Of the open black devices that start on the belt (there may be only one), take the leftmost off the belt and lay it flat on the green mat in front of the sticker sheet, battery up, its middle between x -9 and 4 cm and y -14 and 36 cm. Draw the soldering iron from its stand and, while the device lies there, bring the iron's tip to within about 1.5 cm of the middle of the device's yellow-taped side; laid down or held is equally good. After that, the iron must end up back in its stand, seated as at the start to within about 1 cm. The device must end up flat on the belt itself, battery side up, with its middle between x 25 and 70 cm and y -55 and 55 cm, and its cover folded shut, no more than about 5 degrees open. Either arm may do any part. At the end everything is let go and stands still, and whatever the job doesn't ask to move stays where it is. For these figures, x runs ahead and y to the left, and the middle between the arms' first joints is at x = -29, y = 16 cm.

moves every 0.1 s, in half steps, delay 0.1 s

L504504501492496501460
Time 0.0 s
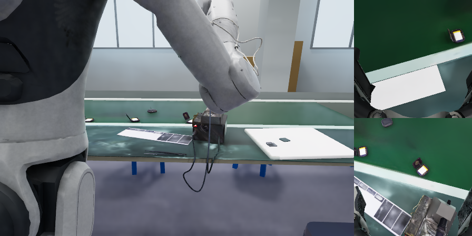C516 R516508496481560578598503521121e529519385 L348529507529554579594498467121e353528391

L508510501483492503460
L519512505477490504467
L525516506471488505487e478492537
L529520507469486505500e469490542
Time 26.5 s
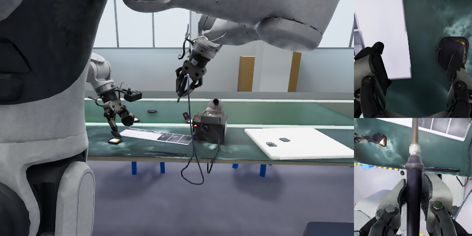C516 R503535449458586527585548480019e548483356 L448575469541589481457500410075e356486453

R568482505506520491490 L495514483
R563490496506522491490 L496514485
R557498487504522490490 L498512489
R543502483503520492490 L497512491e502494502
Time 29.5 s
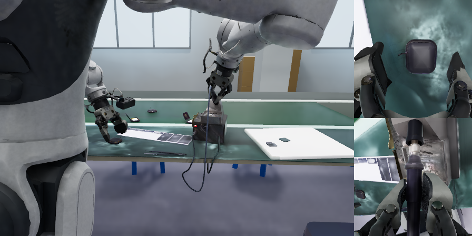C516 R533545465482588543582537457018e550482360 L443579457541589481458500409075e350485453

R503506517 L500506498
R503506517 L500506500
R502504514 L502506500
R502504512 L502506500
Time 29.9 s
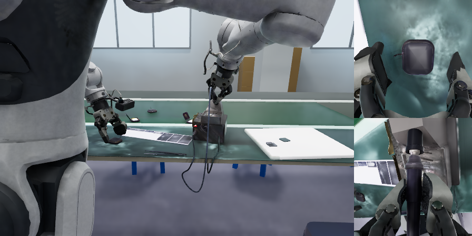C516 R534546467482588543582537457018e551481362 L443581457541589481457500410075e350485452

R504504513 L502506498
R504502513 L502504498
R502502511 L502502498
R501500506
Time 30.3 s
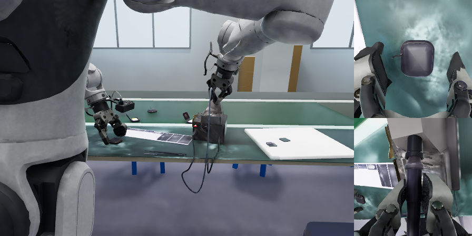C516 R534547470482588543582537457018e552480364 L442582456541589481457500410075e351486452

hold
hold
hold
R500500500500500500536 L502500502500500500460
R500500500500502500536 L502500502500500500460
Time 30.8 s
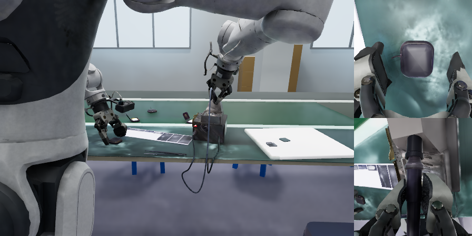C516 R534547470482588544583537458021e552480365 L443582456541589481457500409069e351486452

R500500500500502500530 L500500500500500500460
R498500500500500500510 L500498500500500500460
L500500500500500500460
L500500500500500500460
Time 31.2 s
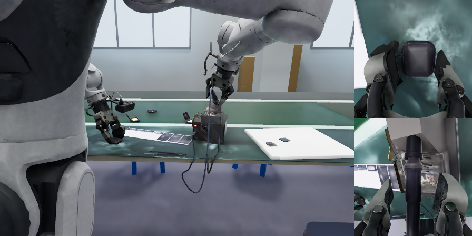C516 R534547470483588544582537457053e552480365 L443582457541589481458500409042e351486452

L500500500500500500460
hold
R506462485 L498470510
R513424472 L497442518
R517402470 L494428536
R517402468 L489432541
